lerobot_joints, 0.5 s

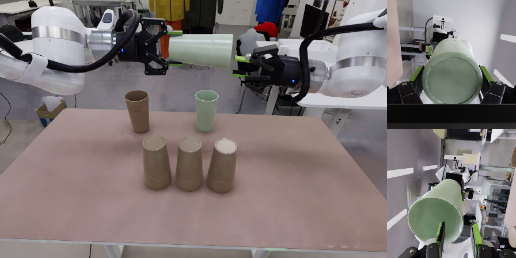R joints 14 -6 -9 -133 99 96 -40, 499 -116 335, 9 99 8, 7 7 -99, 39. L joints -37 -6 22 -124 -97 109 28, 509 41 374, 7 -100 -2, 8 -1 100, 70. Camera -79 4 555, 79 -1 -61, 1 -100 3
{"right_j1.pos": 14.1, "right_j2.pos": -6.0, "right_j3.pos": -8.8, "right_j4.pos": -132.9, "right_j5.pos": 98.7, "right_j6.pos": 96.1, "right_j7.pos": -39.9, "right_grip.pos": 47, "left_j1.pos": -36.8, "left_j2.pos": -6.3, "left_j3.pos": 22.3, "left_j4.pos": -123.8, "left_j5.pos": -96.8, "left_j6.pos": 109.3, "left_j7.pos": 27.6, "left_grip.pos": 85}

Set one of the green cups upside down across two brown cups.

{"right_j1.pos": 14.1, "right_j2.pos": 0.4, "right_j3.pos": -8.7, "right_j4.pos": -121.5, "right_j5.pos": 87.0, "right_j6.pos": 103.2, "right_j7.pos": -32.8, "right_grip.pos": 46, "left_j1.pos": -35.9, "left_j2.pos": -15.7, "left_j3.pos": 17.7, "left_j4.pos": -126.5, "left_j5.pos": -76.6, "left_j6.pos": 120.5, "left_j7.pos": 16.1, "left_grip.pos": 36}
